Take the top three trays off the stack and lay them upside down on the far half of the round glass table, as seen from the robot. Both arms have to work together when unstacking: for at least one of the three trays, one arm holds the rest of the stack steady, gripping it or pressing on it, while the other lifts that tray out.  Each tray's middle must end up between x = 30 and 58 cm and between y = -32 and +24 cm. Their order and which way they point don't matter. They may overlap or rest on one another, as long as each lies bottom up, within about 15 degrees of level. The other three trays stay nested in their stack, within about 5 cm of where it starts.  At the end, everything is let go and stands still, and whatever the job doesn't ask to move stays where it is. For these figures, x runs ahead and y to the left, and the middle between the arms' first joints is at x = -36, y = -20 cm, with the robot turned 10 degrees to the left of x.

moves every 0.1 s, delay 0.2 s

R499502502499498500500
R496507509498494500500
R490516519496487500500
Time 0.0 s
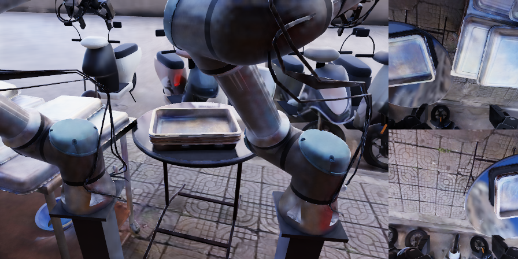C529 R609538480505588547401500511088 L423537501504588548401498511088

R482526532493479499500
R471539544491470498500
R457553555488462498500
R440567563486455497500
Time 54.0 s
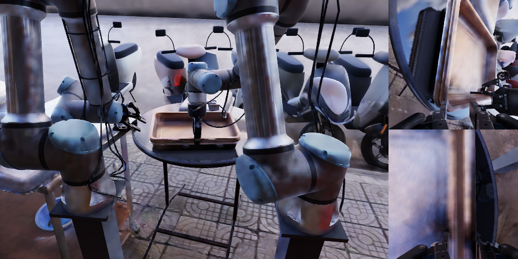C529 R508649497499599484506485401036 L455629497577561518558421517037

R501486501500500500464 L500523500
R500481502503500500490 L500523500
R500479503506500500490 L500523500
R500483503506500500466 L500517500
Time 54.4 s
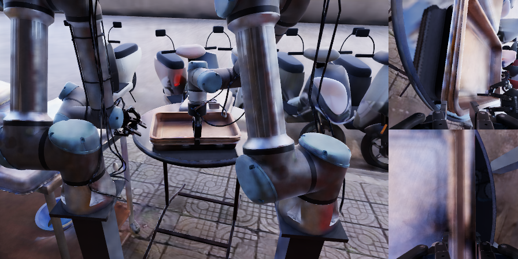C529 R509647497499599484506484401035 L455635497577561518558421517037

R500483502509501500468 L502513500
R500484502511501500470 L504510501
R500484502513500501471 L506508501
R500484502513500501472 L506507501
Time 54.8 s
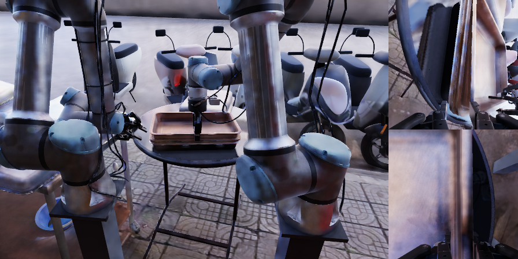C529 R509643497499599489506489401029 L455639497577561518558421517037

R500488502510500501474 L507507501
R500491501507500500475 L508507501
R500495501504500500477 L508507501
R500497500502500500478 L508507502
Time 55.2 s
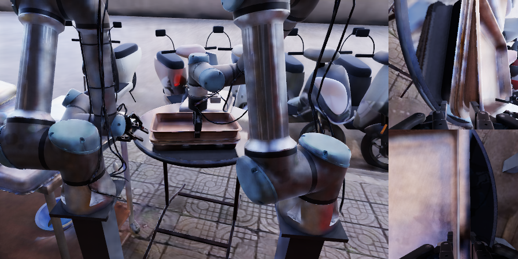C529 R509639498498600500506500400023 L457641498577561518558420517037

R500499500501500500478 L508507502
L507506501
L506506501
L506505501
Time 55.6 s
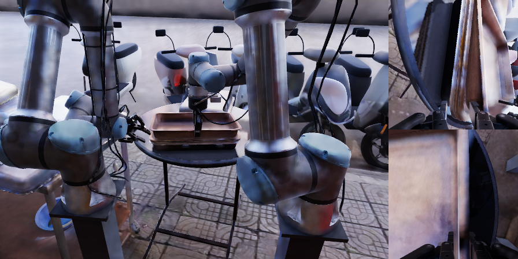C529 R509639498498600501506502400022 L459642498577561518558420517037

L505505501
L505504501
L504504500
L504503500
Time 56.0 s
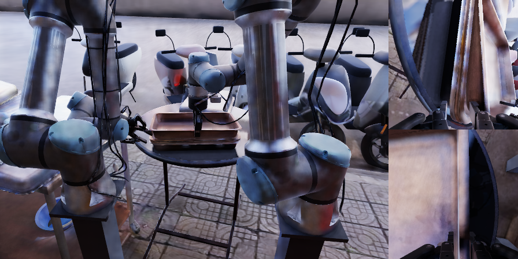C529 R509639498498600502506502400022 L460643499577561518558420517037

L503503500
L503503500
L503503500
L503503500
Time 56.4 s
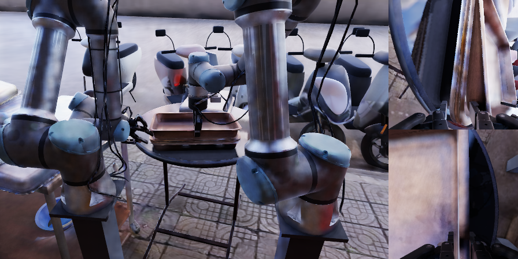C529 R509639498498600502506502400022 L461644499577561518558420517037

L503503501
L503503501
L503503501
L503503500
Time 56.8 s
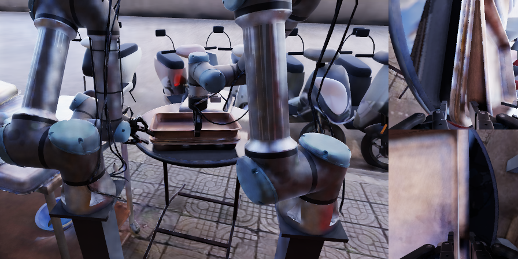C529 R509639498498600502506502400022 L461645499577561518558420517037

L503503500499500500463
L503503500499500500463
L502502500499500500463
L502502500
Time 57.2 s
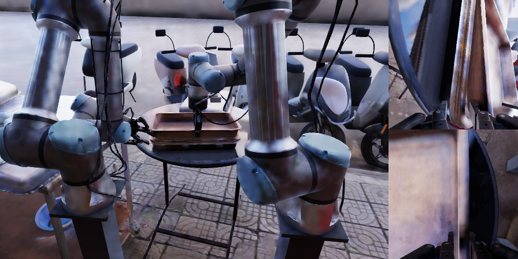C529 R509639498499600502506502400022 L462645499577561518558420517037

L501501500500500500471
L501501499500500500471
R499494501507500500490 L501500499500500500471
R499488502513500501490 L500500499
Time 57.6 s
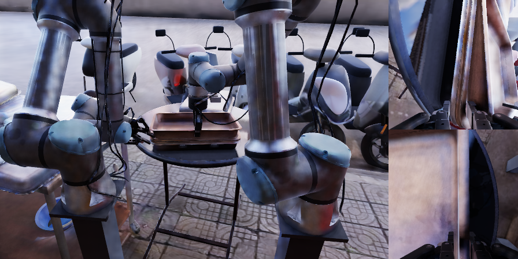C529 R509639498499600502506502400022 L462646499577561518558421518029

R499482504520500501490
R499478506525500502480
R499476507528501502481
R500475508529501502483
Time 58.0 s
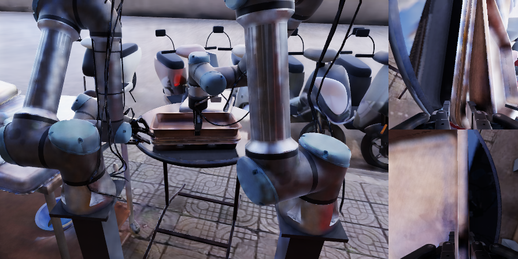C529 R509636498498599513506513401018 L462646499577561518558421517029

R500474509529501502484
R500473509528501502485
R500473508525501501486
R500473507522501501486
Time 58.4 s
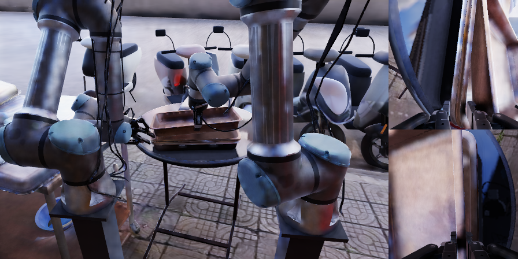C529 R509631500497594533505533406015 L463646499577561518558421517029

R500473505516500501490
R501474504512500501488
R501474503507500500488
R501475502504500500488
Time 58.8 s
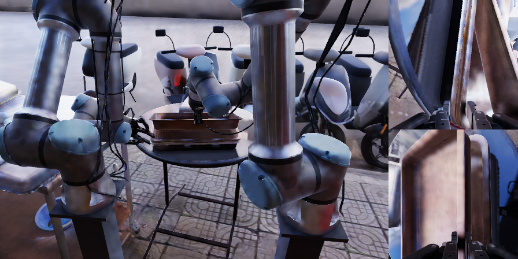C529 R509625502496586550504550414013 L462646499577561518558421518029

R501476501
R501478501
R500483502
R500487502
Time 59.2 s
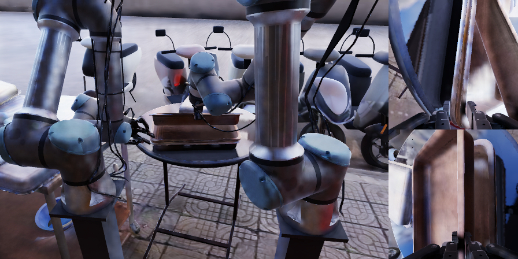C529 R509619502496584554504554416011 L462646499577561518558421518029

R500492502
R500495502
R500497502
R500497502
